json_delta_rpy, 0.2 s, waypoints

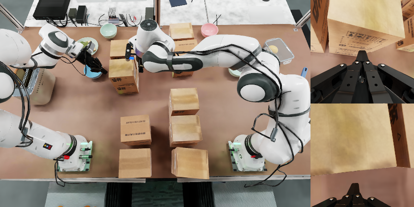R 441 119 207, 4 20 -98, 100 -3 4, 0. L 429 338 203, -24 -64 -73, -92 -9 38, 1. Camera -96 15 1025, 36 1 -93, 0 -100 -1

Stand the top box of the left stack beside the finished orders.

{"right": {"position": {"x": 0.4, "y": -1.7, "z": 1.4}, "rotation": {"roll": 0.2, "pitch": -0.1, "yaw": 0.0}}, "left": {"position": {"x": -1.7, "y": 1.2, "z": 0.5}, "rotation": {"roll": 0.0, "pitch": 0.0, "yaw": 0.1}, "grip": 0.00}}
